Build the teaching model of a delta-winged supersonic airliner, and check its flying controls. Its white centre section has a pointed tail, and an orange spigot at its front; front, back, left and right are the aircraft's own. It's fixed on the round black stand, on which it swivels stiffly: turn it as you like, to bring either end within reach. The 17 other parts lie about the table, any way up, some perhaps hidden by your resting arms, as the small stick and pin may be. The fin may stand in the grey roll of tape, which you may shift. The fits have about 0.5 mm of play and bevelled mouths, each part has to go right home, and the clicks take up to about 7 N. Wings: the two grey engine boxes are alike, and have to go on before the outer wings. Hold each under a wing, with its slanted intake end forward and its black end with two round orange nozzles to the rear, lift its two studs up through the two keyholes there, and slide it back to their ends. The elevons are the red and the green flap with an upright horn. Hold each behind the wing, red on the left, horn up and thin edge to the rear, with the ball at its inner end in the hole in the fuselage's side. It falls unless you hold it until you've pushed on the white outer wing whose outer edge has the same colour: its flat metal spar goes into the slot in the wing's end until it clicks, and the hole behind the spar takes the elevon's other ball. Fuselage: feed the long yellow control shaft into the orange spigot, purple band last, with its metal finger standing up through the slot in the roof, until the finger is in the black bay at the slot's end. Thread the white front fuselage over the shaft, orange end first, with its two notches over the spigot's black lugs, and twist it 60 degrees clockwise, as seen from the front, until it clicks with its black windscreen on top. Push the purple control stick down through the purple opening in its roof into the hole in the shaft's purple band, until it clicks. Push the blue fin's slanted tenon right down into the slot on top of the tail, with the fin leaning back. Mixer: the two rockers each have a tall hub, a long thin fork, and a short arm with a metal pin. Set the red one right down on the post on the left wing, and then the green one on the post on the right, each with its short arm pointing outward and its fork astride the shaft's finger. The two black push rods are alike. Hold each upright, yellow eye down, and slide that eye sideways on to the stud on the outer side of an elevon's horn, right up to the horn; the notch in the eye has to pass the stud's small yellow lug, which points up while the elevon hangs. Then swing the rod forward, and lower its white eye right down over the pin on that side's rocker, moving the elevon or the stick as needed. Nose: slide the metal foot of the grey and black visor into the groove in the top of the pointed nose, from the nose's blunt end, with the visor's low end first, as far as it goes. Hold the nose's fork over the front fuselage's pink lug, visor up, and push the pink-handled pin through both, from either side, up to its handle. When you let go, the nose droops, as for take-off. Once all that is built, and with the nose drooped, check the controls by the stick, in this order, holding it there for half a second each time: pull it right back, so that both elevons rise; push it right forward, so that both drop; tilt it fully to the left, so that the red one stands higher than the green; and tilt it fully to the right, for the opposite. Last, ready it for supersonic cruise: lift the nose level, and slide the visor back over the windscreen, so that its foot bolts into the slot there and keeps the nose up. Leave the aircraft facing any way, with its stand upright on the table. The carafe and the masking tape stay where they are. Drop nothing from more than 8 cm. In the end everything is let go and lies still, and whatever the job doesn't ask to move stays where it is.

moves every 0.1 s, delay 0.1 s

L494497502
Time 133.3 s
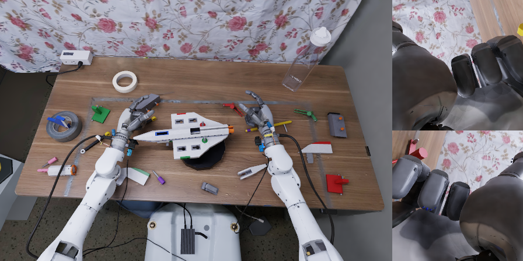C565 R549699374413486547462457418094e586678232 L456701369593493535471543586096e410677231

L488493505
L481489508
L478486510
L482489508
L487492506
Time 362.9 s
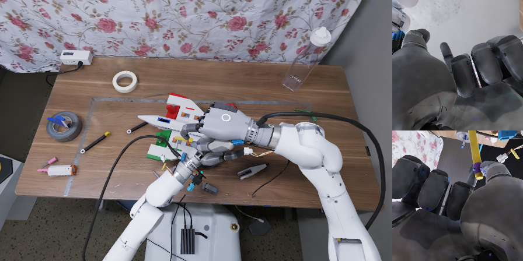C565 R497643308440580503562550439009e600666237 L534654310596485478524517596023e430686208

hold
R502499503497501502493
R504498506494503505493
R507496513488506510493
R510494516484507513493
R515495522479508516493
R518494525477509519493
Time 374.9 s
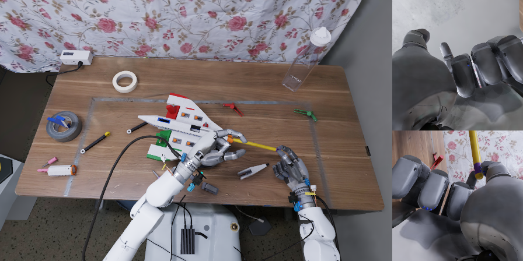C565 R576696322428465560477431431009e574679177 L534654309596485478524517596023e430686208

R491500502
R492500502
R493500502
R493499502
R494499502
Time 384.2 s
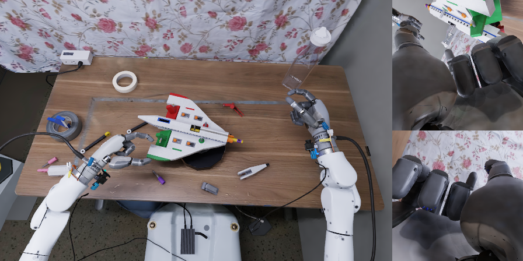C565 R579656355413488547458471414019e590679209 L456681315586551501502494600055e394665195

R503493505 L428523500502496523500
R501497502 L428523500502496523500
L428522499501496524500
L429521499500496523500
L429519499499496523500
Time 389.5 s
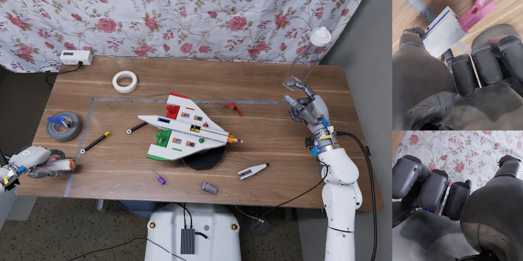C565 R570654352409483538467471410057e589680209 L375715314513599504495497600037e380648201

R446501469502485511500 L553469507506503479490
R441502467501484513500 L557468506506504478490
R441502466500484513500 L557469506505503477490
R441500464499483513500 L558468506504504476490
R442500464498483513500 L558469505503504476490
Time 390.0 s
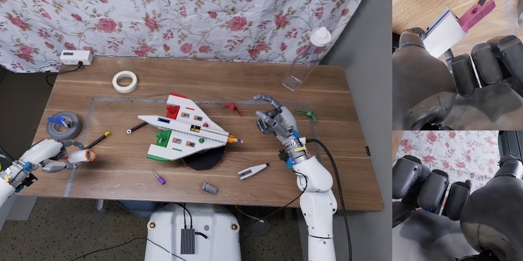C565 R542654337408463512500469405057e582683204 L403697317552585511497489599037e383653199

R443500465497484513500 L559468504503505476490
R443500465497485514500 L560467503503505475490
R449498468497487512500 L559466503502506475490
R454496472497488510500 L560466503501506475490
R464492480498492507500 L560465503499507474490
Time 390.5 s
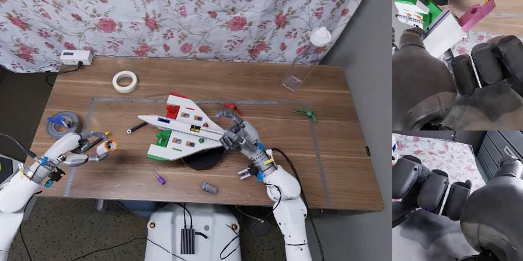C565 R516653322417445492529468410057e574685200 L431679319584553508499487599037e388660201

R471490486498495504500 L560463502499508473490
R481489493499498502500 L560463502498509474490
R486491496 L561462502497509474490
R493495498 L561461501496510474490
R498497499 L560459500496511474490
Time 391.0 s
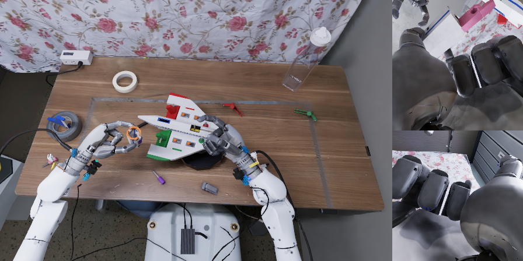C565 R507649318419442489534468412057e571686199 L459661320599509494507492599037e397670206

L559459500495512475490
L558458499494513475490
L552462499494513478490
L547466499494512481490
L537472499495510485490
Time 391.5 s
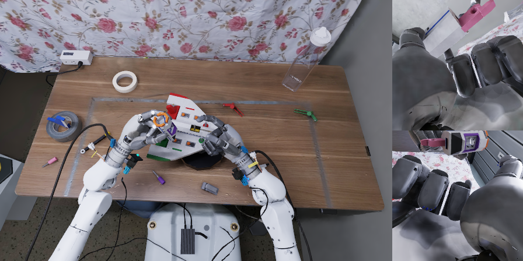C565 R507649318419442489534468412057e571686199 L484643320592468476525498597037e408678213

L531476499496508488490
L521483500497505492490
L515487499498504494490
L507493500499502497490
L503497500
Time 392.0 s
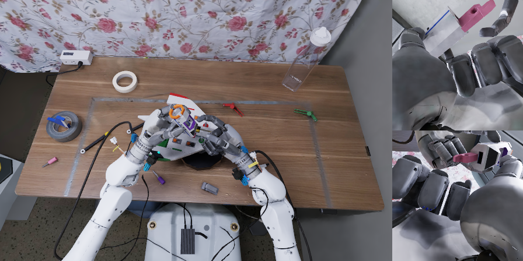C565 R507649318419442490534468411057e571686199 L493636319584455470533499594037e415682216

hold
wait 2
R494497498
R488493497499499500500
R482489495
R481487495
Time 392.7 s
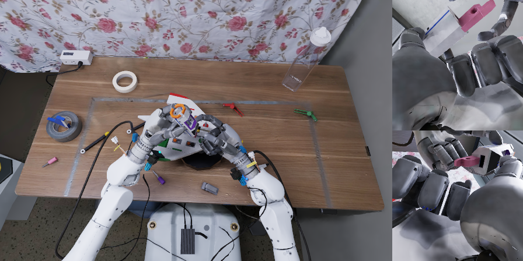C565 R504647318419442490534467412057e570686199 L493636319584455470533499594037e415682217

R484489496
R488491497
R493495499500499500460
R496497499500499500460
R498499499500500500467
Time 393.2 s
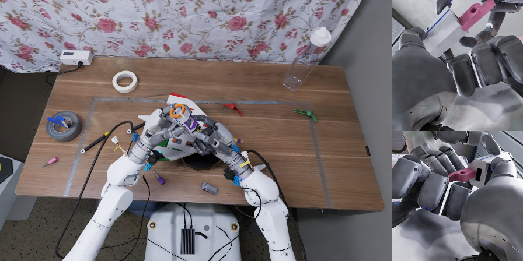C565 R499644317419442490535467412036e569686199 L493636319584455470533499594037e415682217

R499500499501500500467
R499500499501500500467
hold
hold
hold
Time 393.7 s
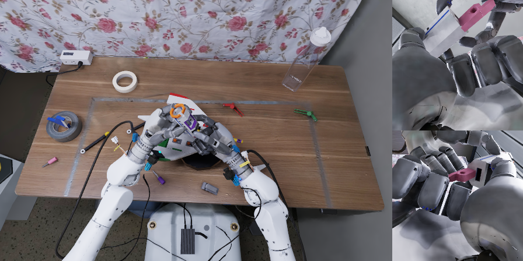C565 R499643317419442490534467412036e569686199 L493635319584455470533499594037e415682217

hold
L500500500500500500518
L500500500500500500518
L500500500500500500516
hold
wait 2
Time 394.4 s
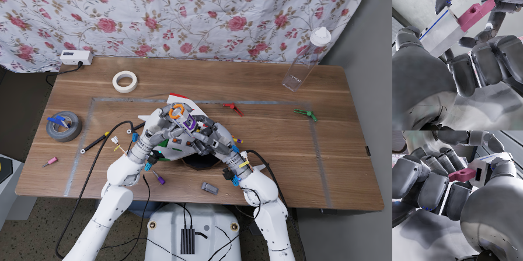C565 R499643316419442489535468412036e569686198 L493635319584455470533499594049e415682217

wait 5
R507505501502502497490 L492505503
R514509502504504495490 L484509506
R526518504507508490490 L473513511
R534525505509511487490 L468515513500498501500
R546532506511514483490 L458514523497492506500
R552537506512515480490 L451512530495487510500
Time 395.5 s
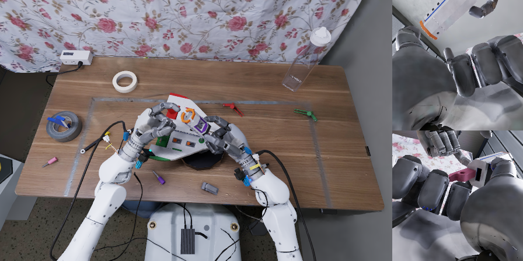C565 R512652318409459495516476404036e574684196 L481642325586456474530501595049e411679217

R557539506512515478490 L442510535493483512500
R558540505512515477490 L439510537492481514500
R559539505512514476490 L437510537492480515500
R560539504511513475490 L437509535492481515500
R560538504511511475490 L442508531492483514500
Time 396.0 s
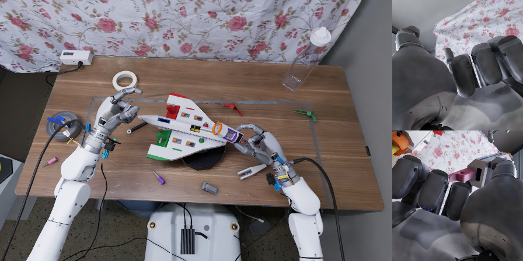C565 R539670320401500514486498401036e582681192 L452647345597477509496518598049e398671214

R561537504510511475490 L447507527493484513500
R559536505508510475490 L458505521495487510500
R558533504507508476490 L465504517495489508500
R550530504506506479490 L476503512496493506500
R544528505505505481490 L484501507498495504500
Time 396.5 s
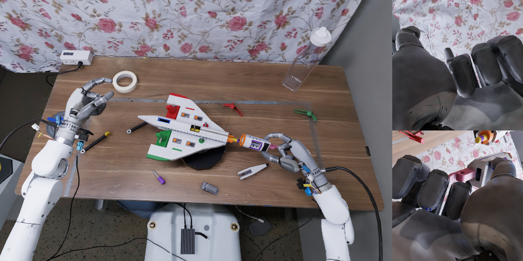C565 R566689321412538530476520405036e588678194 L432650356595495531471525592049e391665213

R522522505503504487490 L493501503499498502500
R506517506502503493490 L498501501
R492510504502500497490
R489506504
R492502502
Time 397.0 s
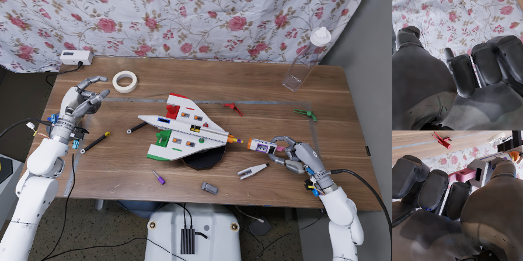C565 R570697323419548534476527407036e589678197 L430651357594497533469525592049e390663213

R496501500
hold
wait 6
R497500501499501501490
R494500501
R493500500498500500490
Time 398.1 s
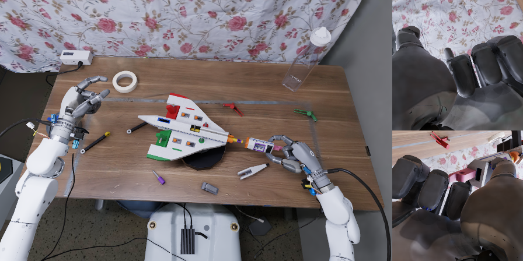C565 R568697324419548534476526407036e588679197 L430651357594497533469525592049e390663213

R494500500
R493500501
R492500501
R492500501
R494500501
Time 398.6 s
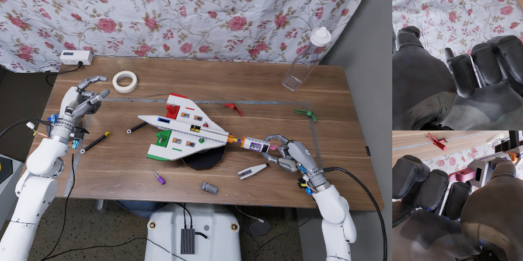C565 R565697324419549534476525406036e587680196 L430651357594497533469525592049e390663213

R494500501
R493500502
R492500502
R492500502
R495499501
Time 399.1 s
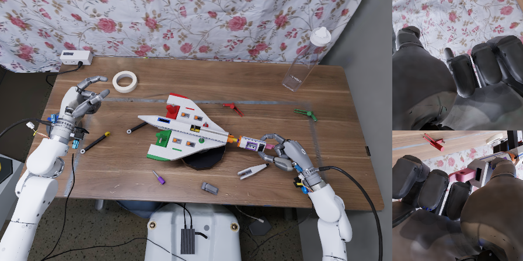C565 R562697325419549533476525406036e585680196 L430651357594497533469525592049e390663213

R495499501
R494500502
R495500501
R496500501
R497500501
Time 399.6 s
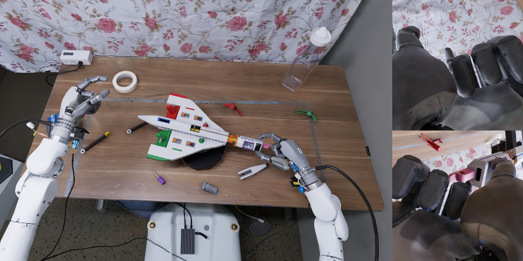C565 R559697326419549533476525406036e584681196 L430651357594497533469525592049e390663213

R495500501
R494499502
R494499502
R495499501
R495500501
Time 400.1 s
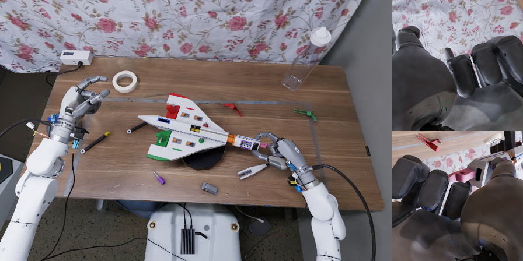C565 R557697326419549533476525406036e583681195 L430651357594497533469525592049e390663213

R494500502
R494500502
R493500501
R493500501
R492500501
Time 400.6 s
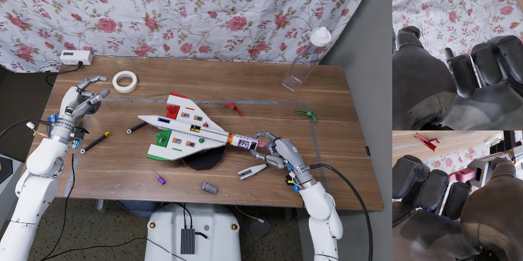C565 R555697327419548534476525406036e582682195 L430651357594497533469525592049e390663213

R493500501
R493500502
R493500501
R493500501
R495500501
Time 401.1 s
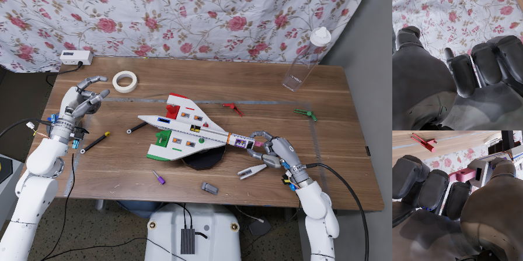C565 R552697328419548534476525406036e581682195 L430651357594497533469525592049e390663213

R497500500
R497500500
R500500500
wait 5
R499500500
hold
hold
hold
hold
R499499501496500500490
R499497502492500501490
R499497501489500502490
R499498501487500503490
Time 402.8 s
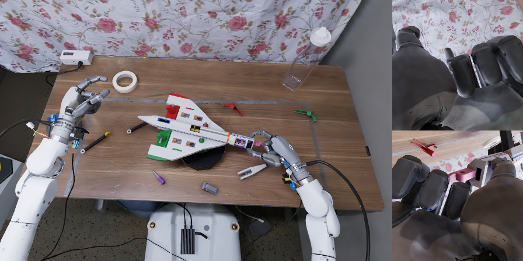C565 R552697328418550528476514404035e582682195 L430651357594497533469525592049e390663213

R499498501486500503490
R499498500486500503490
R499498500486500503490
R499498501487500504490
R499498501487500503490
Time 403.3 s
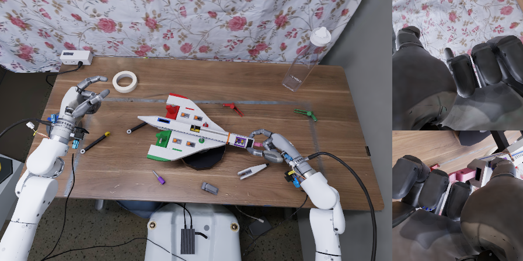C565 R552697328415550515476488404035e585681196 L430651357594497533469525592049e390663213

R499498501486500503490
R499498501486500503490
R499498501486500503490
R499499501486500503490
R499499501486500503490
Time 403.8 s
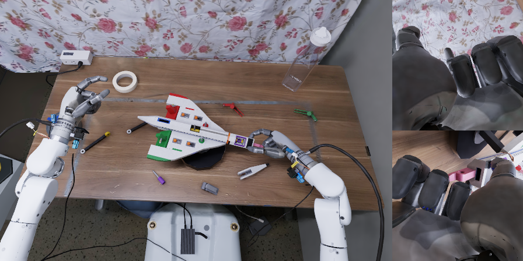C565 R552697328412547503477462410035e588680201 L430651357594497533469525592049e390663213

R499499501486500504490
R499499501486500504490
R499499501488500503490
R499499501490499502490
R499499501492499502490
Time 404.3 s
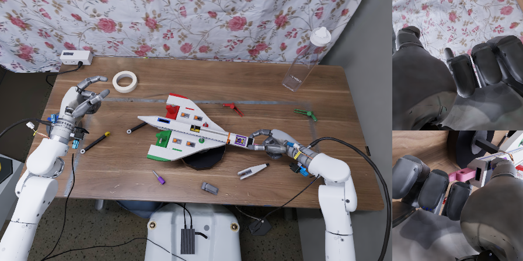C565 R552697328409541493480442421035e593678209 L430651357594497533469525592049e390663213

R499500501494500502490
R499500501495500501490
R499500501495500501490
R499500501495500502490
R499500500495500502490e510493507
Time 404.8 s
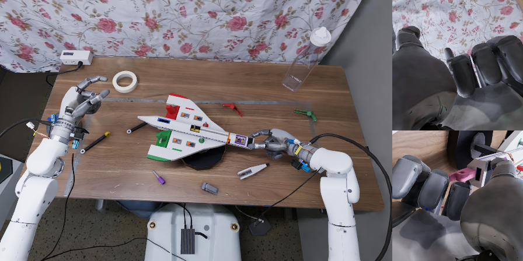C565 R552697328408538489482434427035e596676214 L430651357594497533469525592049e390663213

R499500500495500501490e511491507
R499500500495500501490
R499500500494500501490
R499500501494500501490
R499500501495500501490
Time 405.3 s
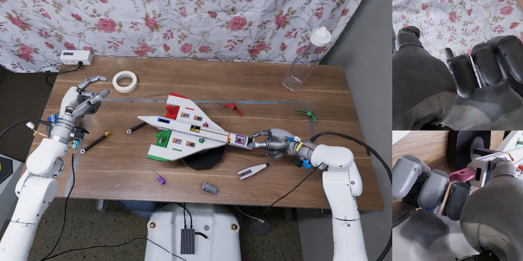C565 R552696328407535486483427434035e599673218 L430651357594497533469525592049e390663213

R499501500495500502490
R499501500497500501490e508493504
Re507494501
R499501499
R499501499
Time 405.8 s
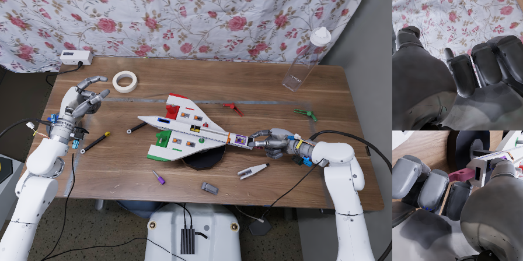C565 R552696328407533485484424437035e601671220 L430651357594497533469525592049e390663213

R498501499
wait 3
R499501499500500501515
R499501499500500501515
R499501499499500501514
hold
R502500501
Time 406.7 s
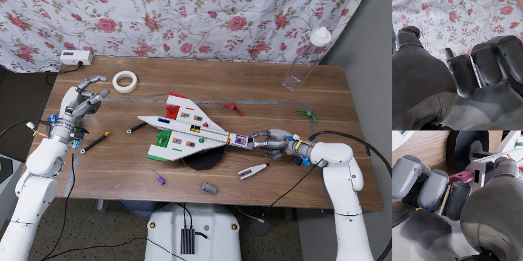C565 R551697328407532484485423438044e601671220 L430651357594497533469525592049e389663213

R502499501
R501499501
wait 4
R509497502 L504503496500501504484
R517495503 L509506492500503509484
R527490507502500499500 L517512486500506516493
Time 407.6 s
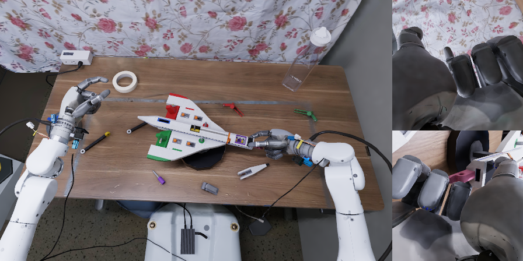C565 R555696328407532484485423438044e602670220 L431652355595503531469523592035e388661212

R531487508 L522516481500508521500
R529477518510505502500e507494496 L527520476501511526500
R524468527518509505500e497505489 L531523472501513530500
R522462530523513507500 L533524470501514531500
R520458532525515510500 L533524468502515531500
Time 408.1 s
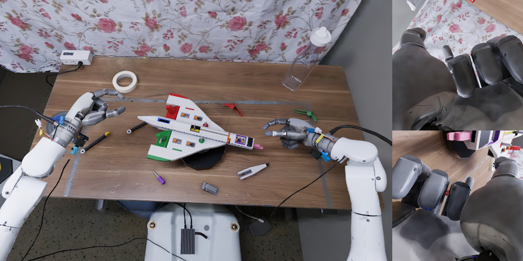C565 R567683339404529501481438424044e601671219 L444661344587546515480508598035e381649211

R518455531525517512500 L532525467503516531500
R518456529524519513500 L532524467504516531500
R515461524521518512500 L531524467505517530500
R513465520517516512500 L531524465506517529500
R510471516513512510500 L530524464507518528500e498492504
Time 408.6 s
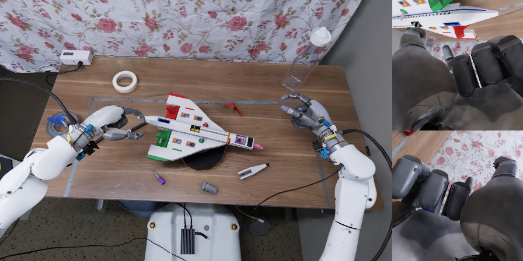C565 R576663353407503537464465413044e585681216 L459673329552586502507494600035e375635213

R508475513511510509500 L530524462508519528500e500498504
R506482509508508507500 L529522464510519525500
R504489506505505505500 L529522463511520525500
R502494503502502502500 L526527460511521525500e499493507
R500497501 L524530459512521524500e500497507
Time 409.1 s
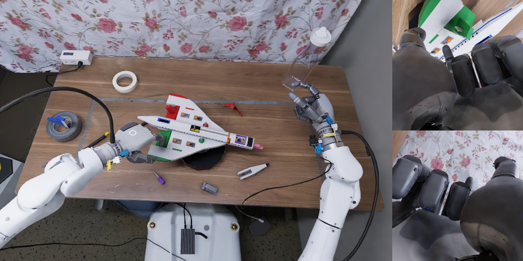C565 R579655357412490547457472414044e576685218 L470686312506599512544487589035e374629217

L520529466511518519500
L515529472510515517500
L508532479509512516500e502512507
L505534482508510515500e506538495
L505536486508508513500
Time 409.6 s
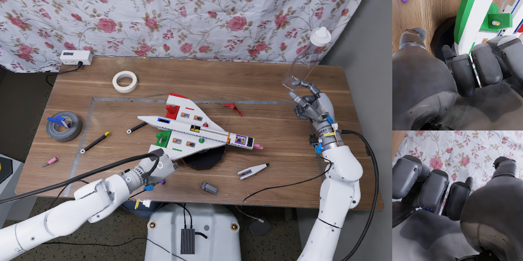C565 R579654357412490547457472414044e576685218 L474701301478591534568489572035e375631220

L504538487509507513500
L501539488508506512500e513539485
L500539488506505511500e514535483
L497536492502502507500
L498534495500501504500
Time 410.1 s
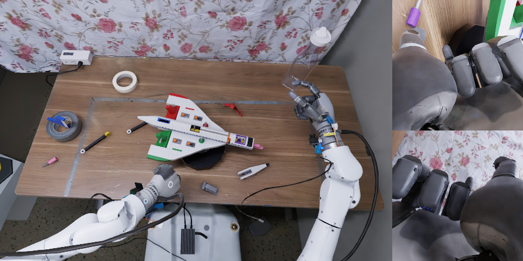C565 R579654357412489547457472414044e576685218 L473718299464579551577494564035e379648215

L497525500
L498519500
L499509501
L500504500
hold
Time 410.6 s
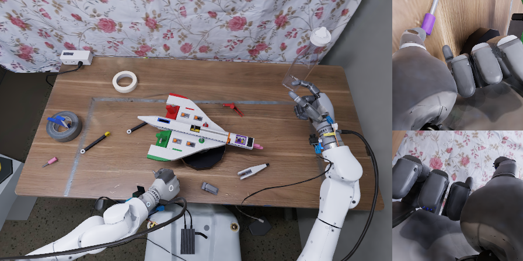C565 R579654357412489547457472414044e576685218 L472725299463578551577495564035e382652213

hold
L498507502500499499500
L495513505500497498500
L491519507499497498500
L491521507
L491517507
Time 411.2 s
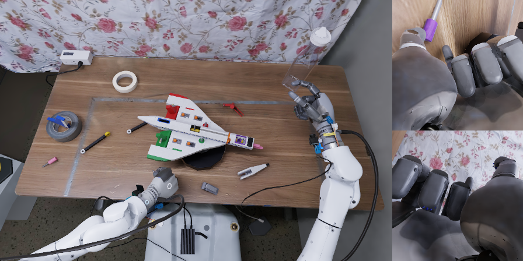C565 R579654357412490547457472414044e576685218 L469731302464579550575493566035e383654212

L494511506
L498506503500499500493
L500502501500499500493
hold
hold
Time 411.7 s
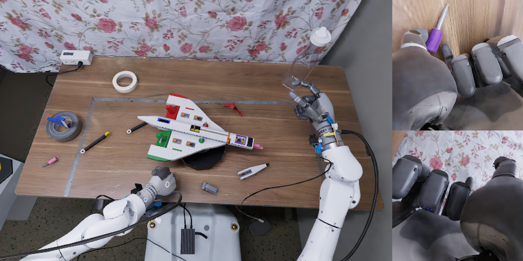C565 R579654357412490547457472414044e576685218 L468734304463579549574493567029e383655212

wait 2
L500501500500500500492
L500502500500500500492
L500503500500500500492
L500503500
L500502500
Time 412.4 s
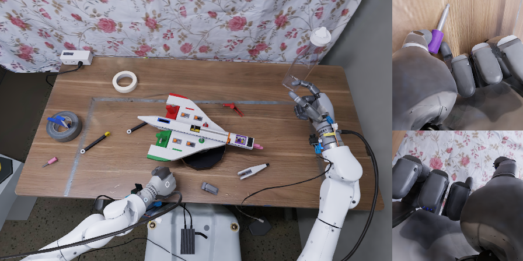C565 R579654357412490547457472414044e576685218 L468735304463579549574493567016e384655212

hold
L500501500500500500485
L500501500500500500485
L500500500500500500488
L500500500500500500488
